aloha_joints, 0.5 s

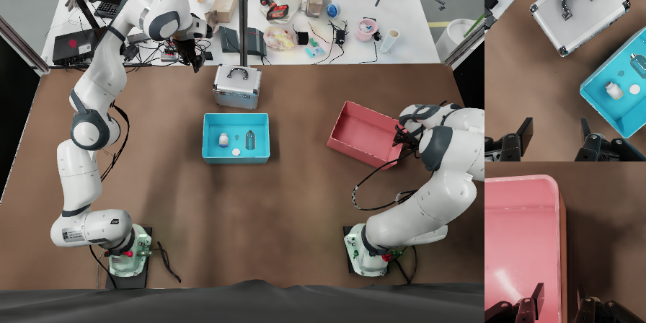R joints 5 12 -32 -140 26 148 -22, 429 -736 83, 5 11 -99, -45 -89 -12, 42. L joints 7 57 -84 -49 62 74 1, 657 231 394, 1 0 -100, -71 -71 0, 57. Camera -143 13 1315, 37 1 -93, 0 -100 -1
[0.126, 1.002, -1.466, -0.855, 1.076, 1.292, 0.024, 0.65, 0.083, 0.214, -0.550, -2.448, 0.450, 2.580, -0.379, 0.47]

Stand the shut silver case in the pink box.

[0.273, 1.028, -1.498, -1.091, 1.068, 1.544, -0.049, 1.00, 0.083, 0.214, -0.551, -2.448, 0.450, 2.580, -0.379, 0.00]
